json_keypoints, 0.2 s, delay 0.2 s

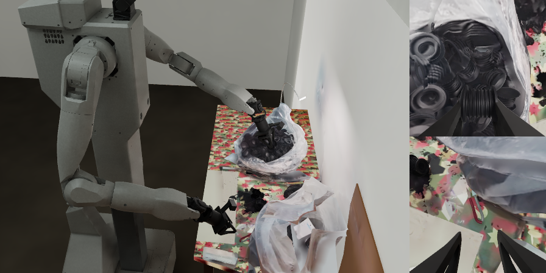R 530 -238 95, 68 28 -68, 39 -92 0, 47. L 688 277 162, 47 -16 -87, -32 -95 0, 33. Base. Camera 572 -1464 1382, -10 82 -56, 99 12 0
{"right": {"points": [448.6, -271.8, 176.1, 516.9, -207.2, 94.5, 542.7, -268.7, 94.5]}, "left": {"points": [632.0, 295.3, 266.7, 679.8, 251.5, 162.4, 696.5, 301.6, 162.4]}, "base": [0.0, 0.0, 0.000]}

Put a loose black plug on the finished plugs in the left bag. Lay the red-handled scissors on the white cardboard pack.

{"right": {"points": [491.4, -274.6, 178.3, 546.4, -200.4, 94.4, 582.8, -257.9, 95.1]}, "left": {"points": [632.1, 295.3, 266.8, 685.0, 267.1, 162.4, 691.3, 286.0, 162.4]}}
